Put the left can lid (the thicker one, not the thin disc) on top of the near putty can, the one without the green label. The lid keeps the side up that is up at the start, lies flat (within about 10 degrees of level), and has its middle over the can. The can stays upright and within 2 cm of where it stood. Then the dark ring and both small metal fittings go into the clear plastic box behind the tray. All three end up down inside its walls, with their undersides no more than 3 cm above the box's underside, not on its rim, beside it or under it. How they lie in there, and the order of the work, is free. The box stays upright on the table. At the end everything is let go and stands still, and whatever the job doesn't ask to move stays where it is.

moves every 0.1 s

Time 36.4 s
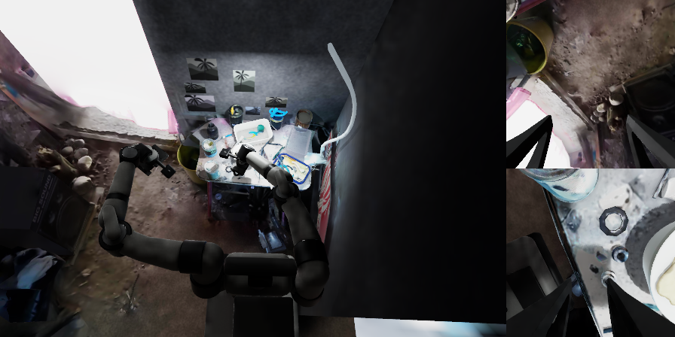C564 R490812398475597498540512591035e536722332 L405772384483598512441499420070e413705292

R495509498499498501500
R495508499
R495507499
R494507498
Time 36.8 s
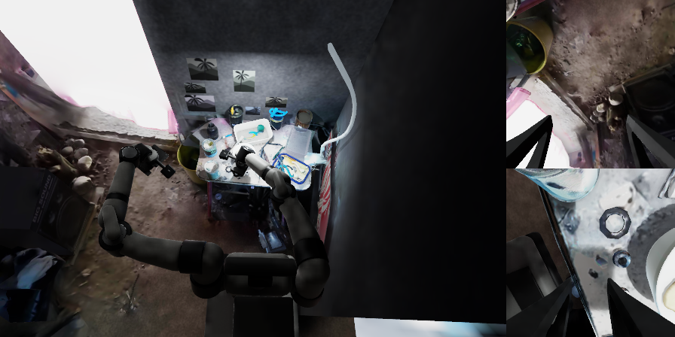C564 R490815398475597498539512591035e534724331 L405772384483598512441499420070e413705292

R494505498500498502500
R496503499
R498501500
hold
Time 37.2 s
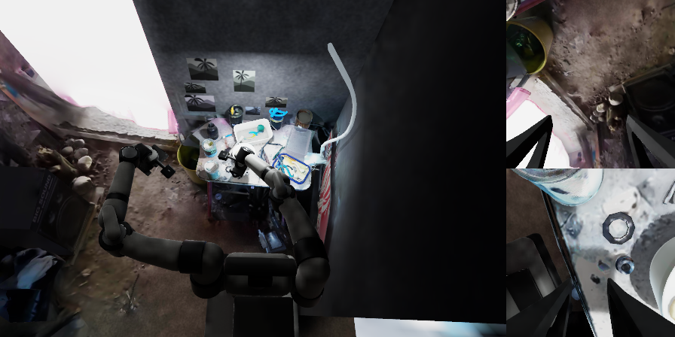C564 R488816398474596498538513592035e535724331 L405772384483598512441499420070e413705292

hold
R501489500504500502500
R504479500507499504500
R518480506513499506500
R531487512516500507500
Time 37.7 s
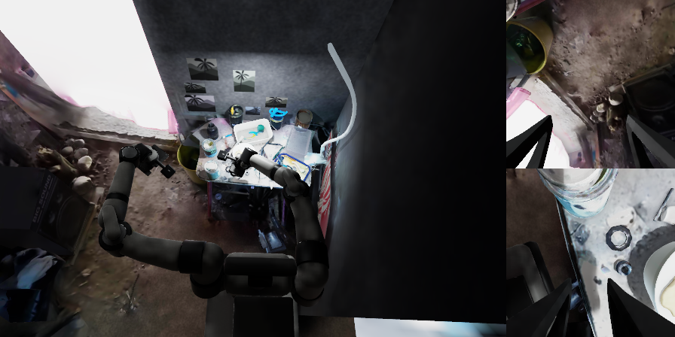C564 R488809397466594508533504594035e547720332 L405772384483598512441499420070e413705292

R542497511516501507500
R537500508515500507500
R524499505509501505500
R519501505508501504500
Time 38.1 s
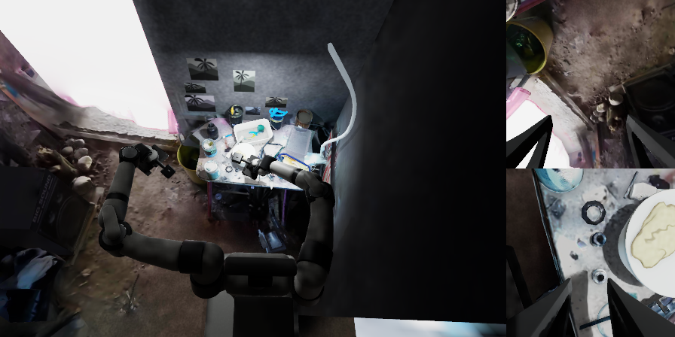C564 R500810399458588524534491594035e564719330 L405772384483598512441499420070e413705292

R514502505510499505500
R516504503510499504500
R516506502505501502500
R507506502503501501500
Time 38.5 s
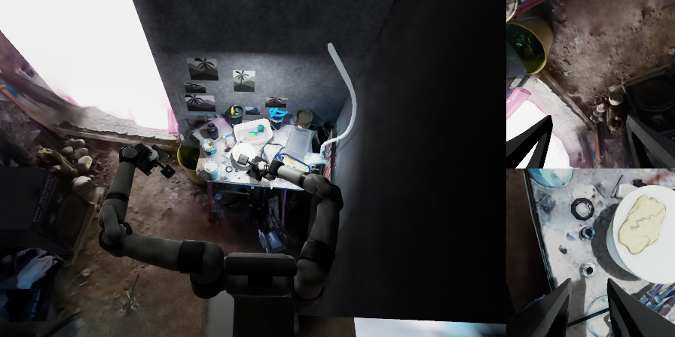C564 R504810401454583532534483593035e570720329 L405772384483598512441499420070e413705292

R500506503503500501500
R499508502504499502500
R497509501503499502500
R500510502503500501500
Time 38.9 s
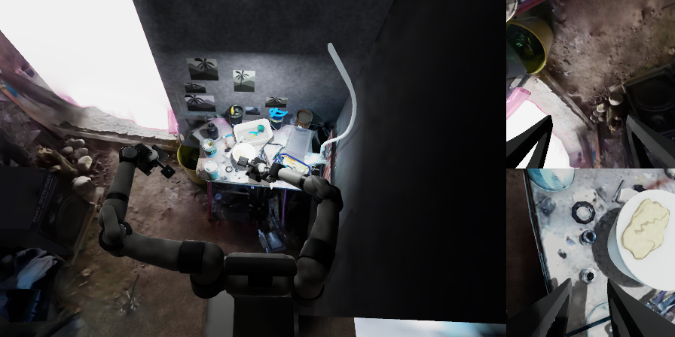C564 R503813401451580535533480592035e570722329 L405772384483598512441499420070e413705292

R501509503503500500500
R499505501
R499502500
hold
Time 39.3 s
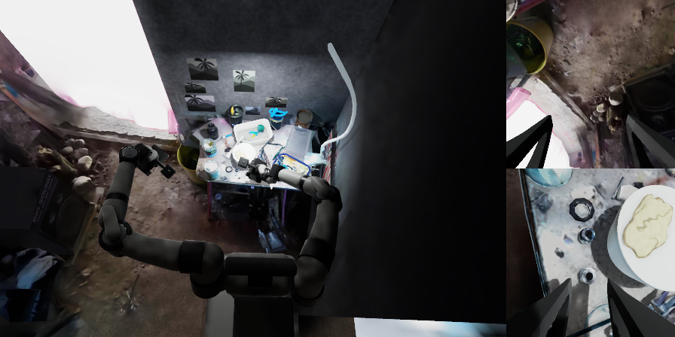C564 R503814401451579536533479592035e570724329 L405772384483598512441499420070e413705292

hold
R500503501
R500506502
R500507501
R499508500
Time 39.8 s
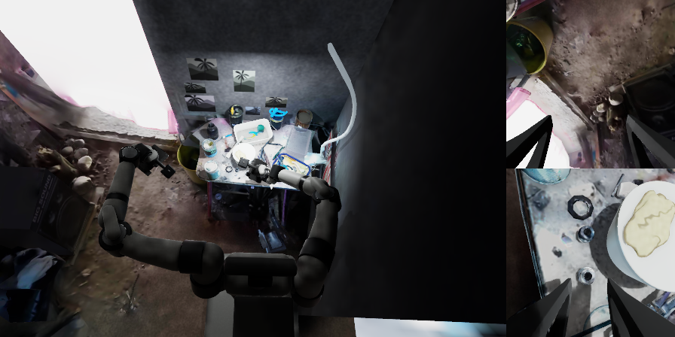C564 R504816402451579536533478592035e570725329 L405772384483598512441499420070e413705292

R499508501
R499507501
R498506500
R497506501
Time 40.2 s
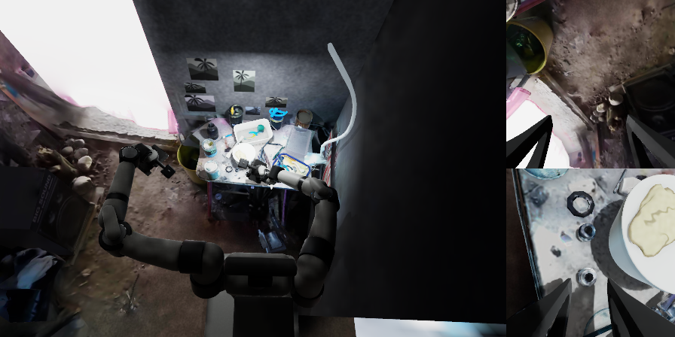C564 R503819402451579536533478592035e569727330 L405772384483598512441499420070e413705292

R498506501
R498506501
R497506501
R497506501
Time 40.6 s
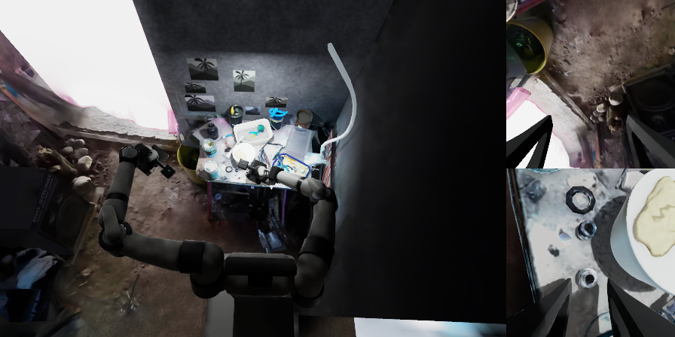C564 R503821402451579536533478592035e568728330 L405772384483598512441499420070e413705292

R496506501
R496506501
R496505501
R496504501
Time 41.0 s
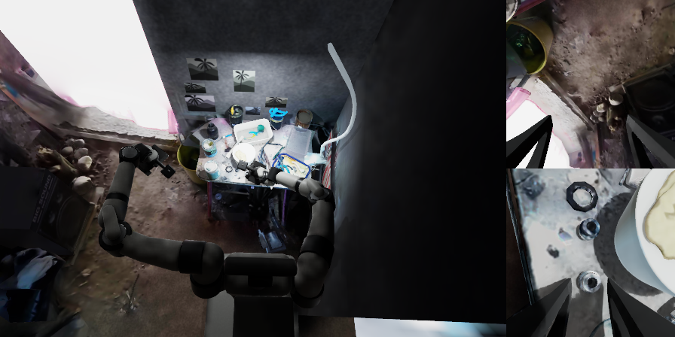C564 R503824403452580536533478592035e567730330 L405772384483598512441499420070e413705292

R497504502
R497504501
R500500500
R500500500
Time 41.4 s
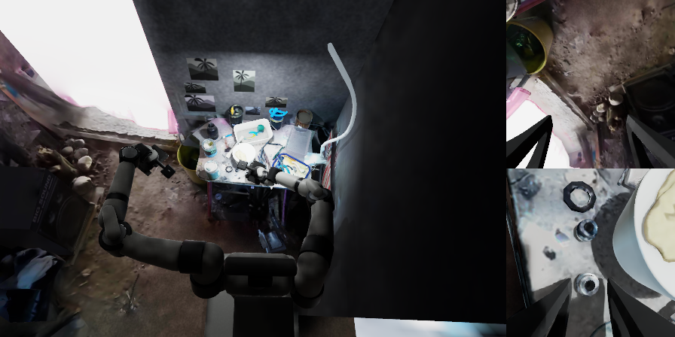C564 R502824404451579537533477592035e566731331 L405772384483598512441499420070e413705292

hold
hold
R500500500500500500474
R500499500500500500474
R500499500500500500486
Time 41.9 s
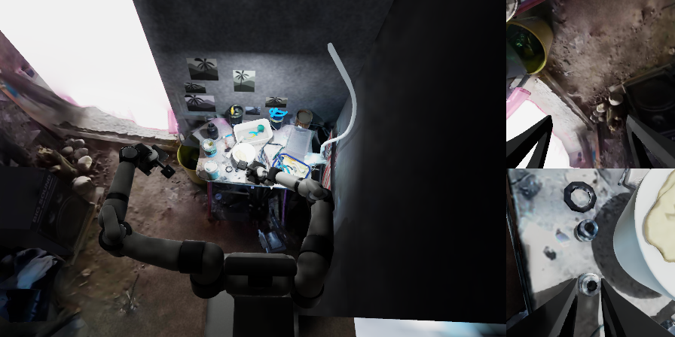C564 R502824403451579537533478592022e566731331 L405772384483598512441499420070e413705292

R500499500500500500488
R500499500500500500488
R500499500500500500488
R503496498496497500490
R506492496491494500490
R511486496486492499490
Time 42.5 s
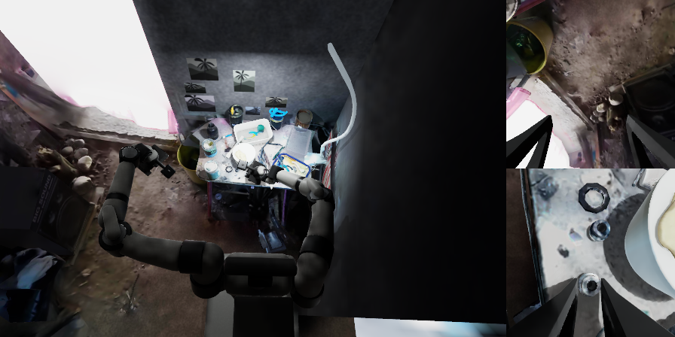C564 R502823401448582525526487596022e566729331 L405772384483598512441499420070e413705292

R516481498485491498490
R519478500485491497490
R522479499484491495490
R530477505484492493490
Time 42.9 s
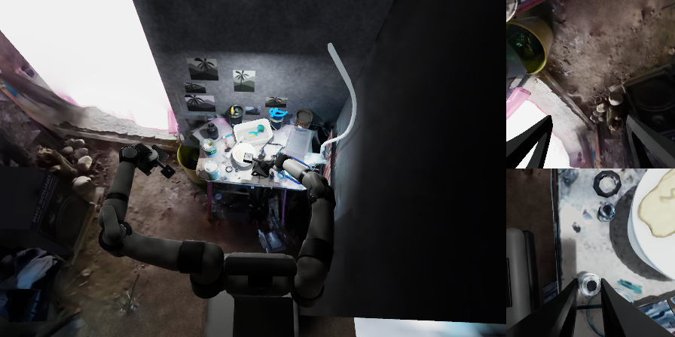C564 R511815399450586498513510599022e565724331 L405772384483598512441499420070e413705292

R533473509485493493490
R533479517493497493490
R530489521500500493490
R526494521502501494490
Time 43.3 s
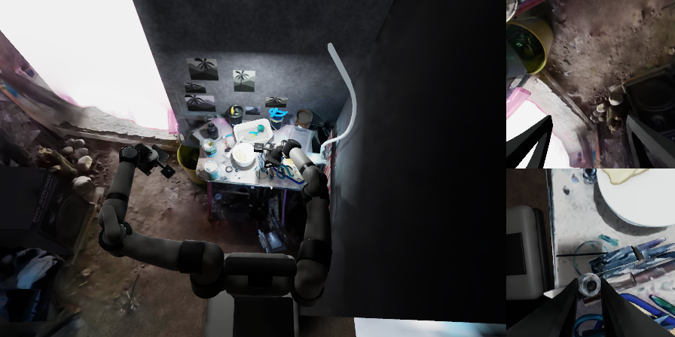C564 R526808407459591490512517598022e559721332 L405772384483598512441499420070e413705292

R514496513501500496490
R514497515503501496490
R519497519505501495490
R522497522506502495490
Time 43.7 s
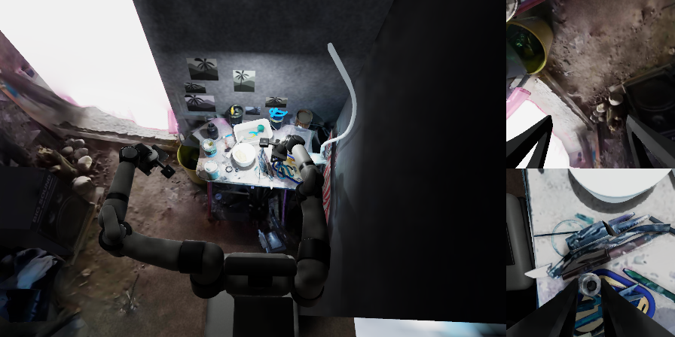C564 R535806414465594495516511598022e555722333 L405772384483598512441499420070e413705292

R523498520505502495490
R518499518505502496490
R517500517505501495490
R522500521506502494490
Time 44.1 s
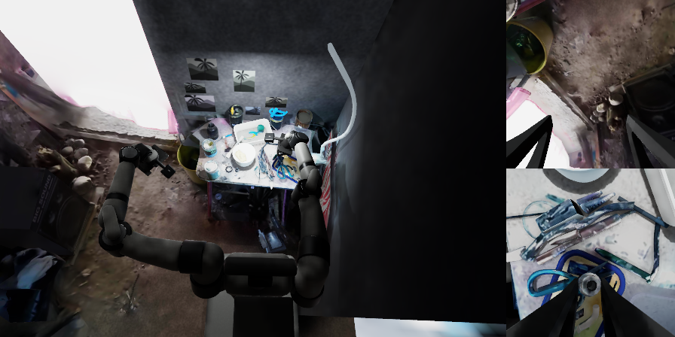C564 R542804422472596504517501599022e554724335 L405772384483598512441499420070e413705292

R526501516505503495490
R528502515507504495490
R527501519510504494490
R525497522511504494490
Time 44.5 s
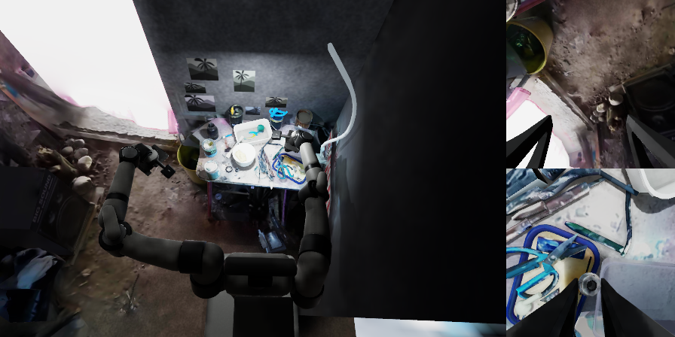C564 R552805428478597513521492597022e560726335 L405772384483598512441499420070e413705292

R524496521510503494490
R522497519510503494490
R520500516509503495490
R517501512507502496490
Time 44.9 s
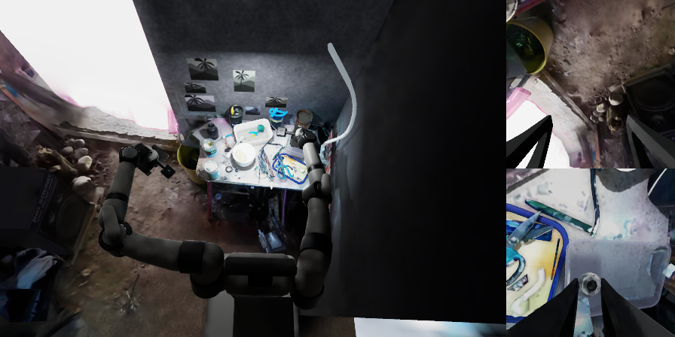C564 R561803435487596527523477595022e563729335 L405772384483598512441499420070e413705292

R511500509505502498490
R509498508504501498490
R508498508503501498490
R508499507503501498490
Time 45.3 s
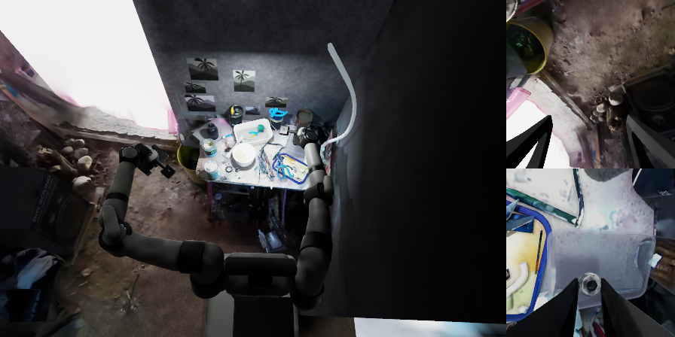C564 R564802439490594532523471593022e565731335 L405772384483598512441499420070e413705292

R507501504
R506501504501501498490
R505500505502501498490
R502500505
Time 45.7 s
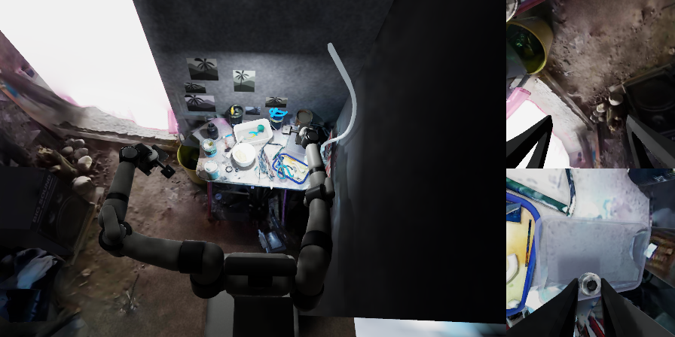C564 R569802440494594534524469592022e566734335 L405772384483598512441499420070e413705292

R499500504
R497501501
R496501500
R496499500
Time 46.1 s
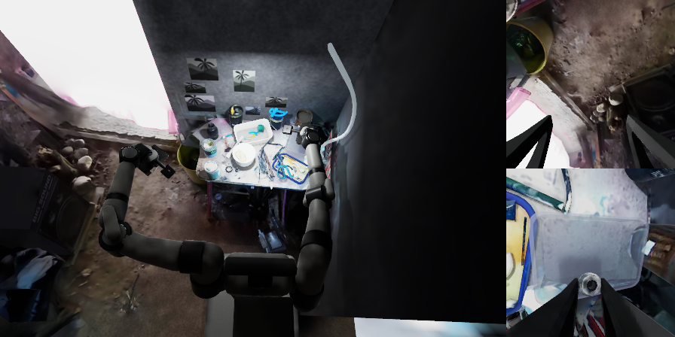C564 R569803441494594534524468592022e566735335 L405772384483598512441499420070e413705292

R496499500
R497499501
R499498502
hold
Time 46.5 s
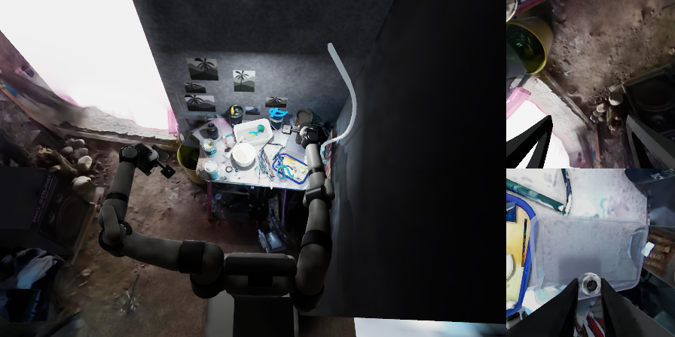C564 R569803441494594534524468592022e566735335 L405772384483598512441499420070e413705292

R498500500
hold
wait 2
R502508501503501497490
R505516503505503493490
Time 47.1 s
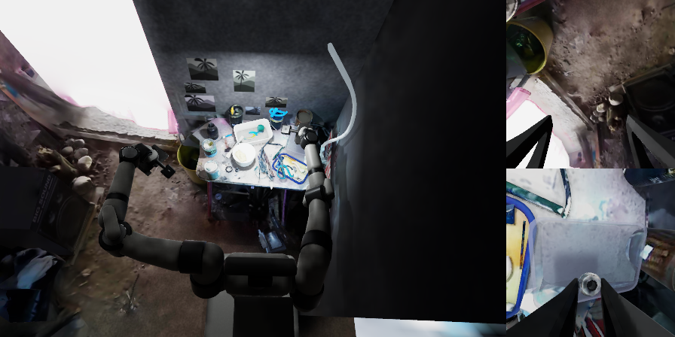C564 R568804442496593537523465591022e566736335 L405772384483598512441499420070e413705292

R510524505508505490490
R513526505509506490490
R510523502507505493490
R505519501505503494490
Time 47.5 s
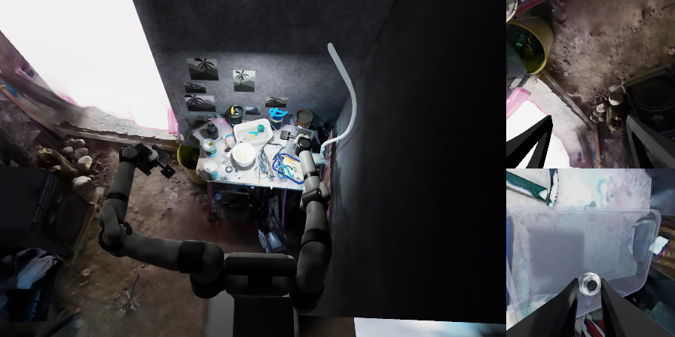C564 R572813443509589545524455586022e564742335 L405772384483598512441499420070e413705292

R506514503506503494490
R505511504506503495490
R504509503504502497490
R503509501503502497490
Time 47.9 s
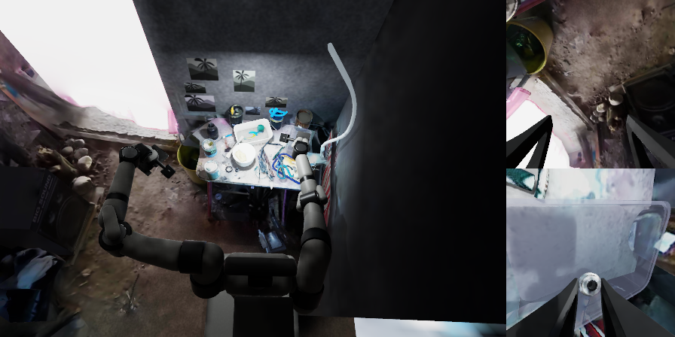C564 R574817444517585549523448582022e562747334 L405772384483598512441499420070e413705292

R503509501504502497490
R502507502504502497490
R503507502503502497490
R503506502503502497490
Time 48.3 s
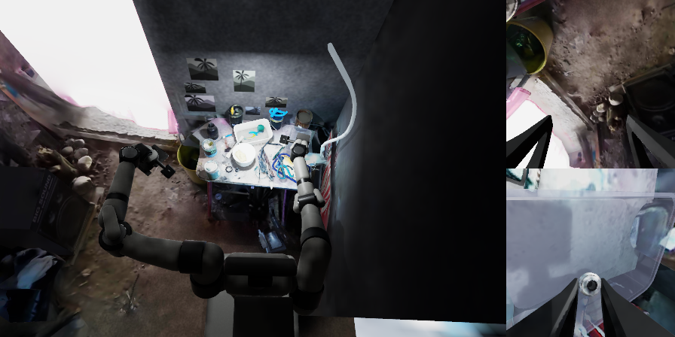C564 R575819444522583552523444579022e560751334 L405772384483598512441499420070e413705292

R499506501
R498503500501500500514
R500500501501500500509
R502498501502500499507
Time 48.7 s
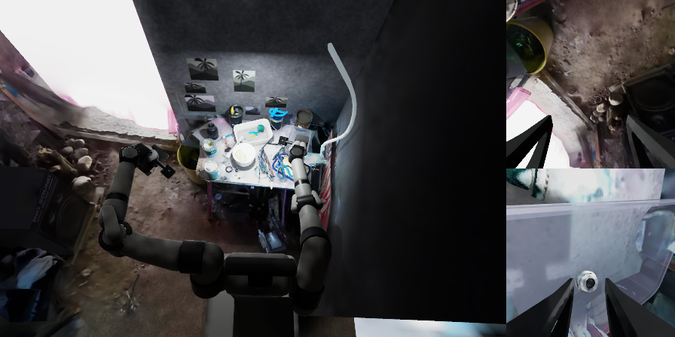C564 R574821444522582552524444579031e559753333 L405772384483598512441499420070e413705292

R504499501
R504499500
R505500500
hold
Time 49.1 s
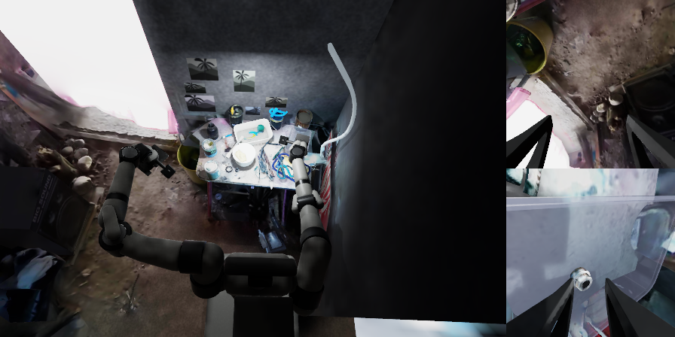C564 R575820445523581554523442578031e560752333 L405772384483598512441499420070e413705292

hold
hold
hold
hold
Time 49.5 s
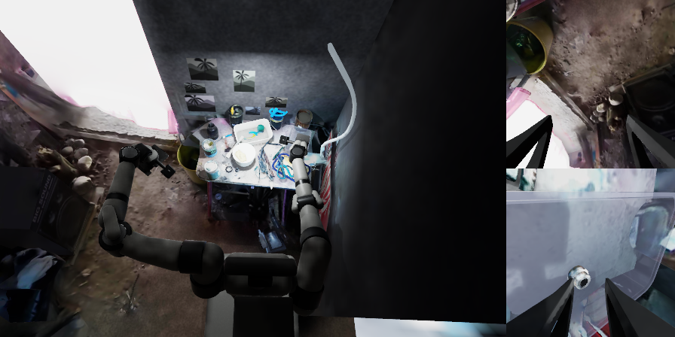C564 R575820445523581554523442578031e560752334 L405772384483598512441499420070e413705292

hold
R498497499499499500500
R497493498
R500488498499499498500
R506483499499500497500
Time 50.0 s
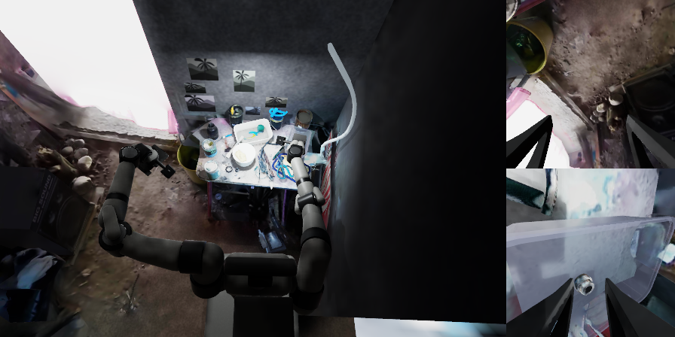C564 R570818444521582553521443580031e561748334 L405772384483598512441499420070e413705292

R499478495494498496500
R490474490489497495500
R481470489487497495500
R476472489487497495500
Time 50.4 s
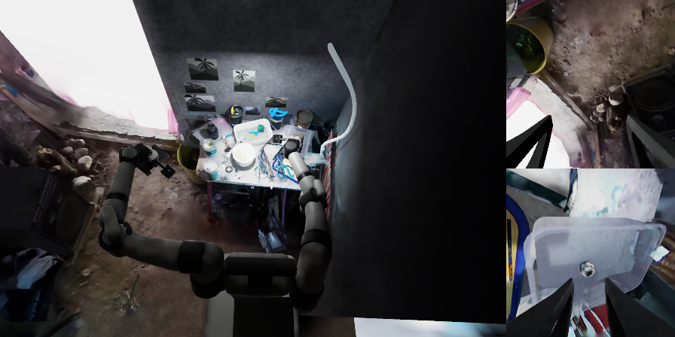C564 R566811440524587543514453587031e562741334 L405772384483598512441499420070e413705292

R480483489489497496500
R473491487490497496500
R472498483489497494500
R468498482488496494500
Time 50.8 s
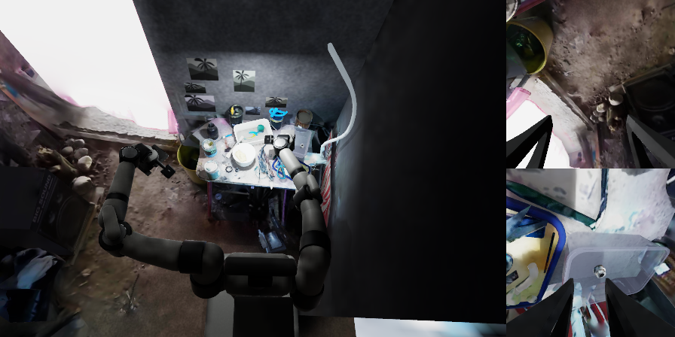C564 R555808434528592528507469595031e556736335 L405772384483598512441499420070e413705292

R464496483492495495500
R465494484496494495500
R467498482496494495500
R482499488497497497500
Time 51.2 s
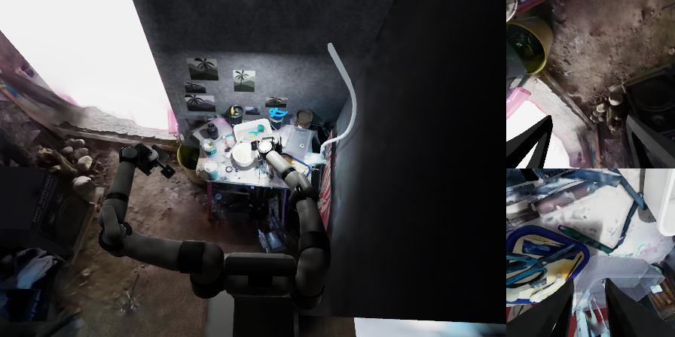C564 R540807428532592525496475597031e552734335 L405772384483598512441499420070e413705292

R482498489498497497500
R475498485499495496500
R466499481498492496500
R476498488499495498500
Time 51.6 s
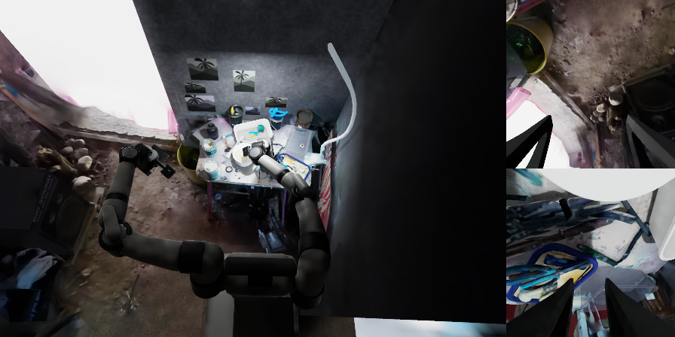C564 R530807423534591526487477597031e551734334 L405772384483598512441499420070e413705292

R479498489500496498500
R475499485500494497500
R467500481499492497500
R475499487500494498500
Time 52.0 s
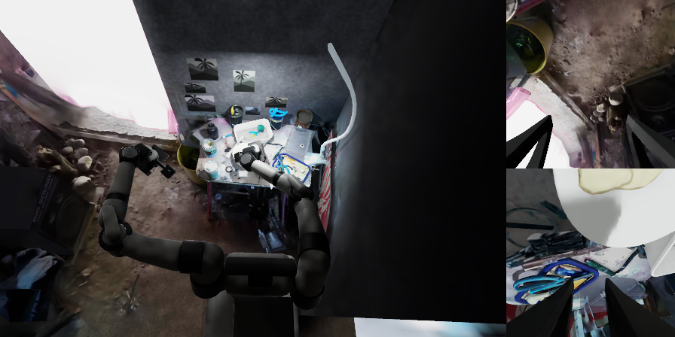C564 R520807418535589529478478595031e549734334 L405772384483598512441499420070e413705292

R476497488501494498500
R474498486501493498500
R467500482501492498500
R474498487501494499500
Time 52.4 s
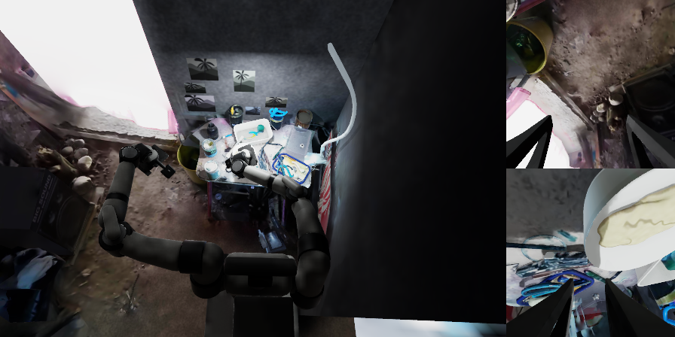C564 R509806413534588534468477592031e547733334 L405772384483598512441499420070e413705292

R475498487501493499505
R474498487502492499505
R469500484502491499500
R473498487502493500500
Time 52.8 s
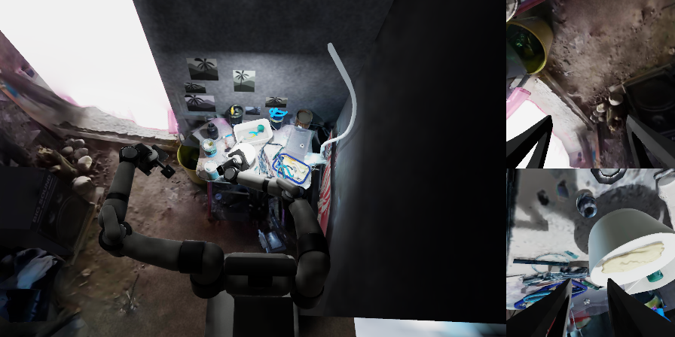C564 R499807407531587539458476587035e544733333 L405772384483598512441499420070e413705292

R478503491502492500500
R483508495503490499500
R484510495502490499500
R485509494501491499500
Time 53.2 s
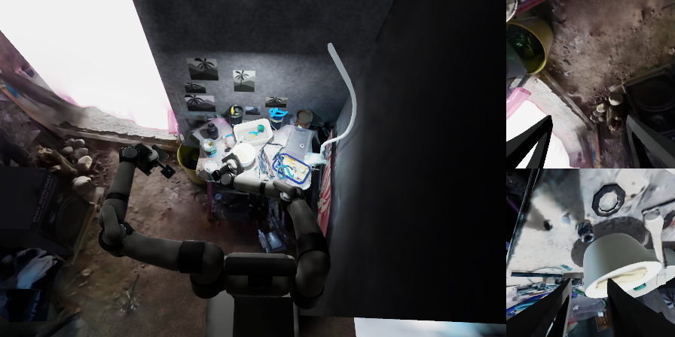C564 R492809405527585545449473581035e543734333 L405772384483598512441499420070e413705292

R490504497501495500500e502507500
R495506499501496500500e503508500
R500510500500496500500
R503510502500496499500
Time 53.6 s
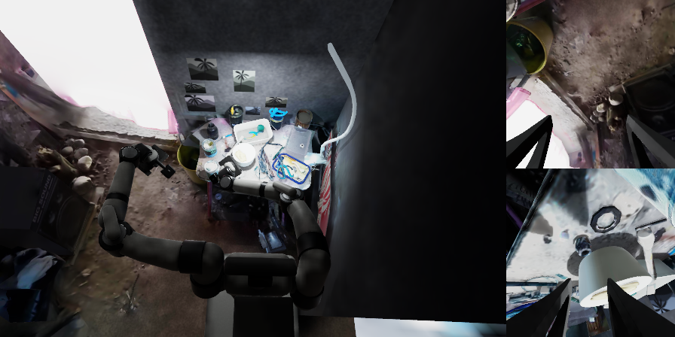C564 R489811405523585548443472577035e543737333 L405772384483598512441499420070e413705292

R503508503500497499500
R502508502500497499500
R502509503501497499500
R502508503501497499500
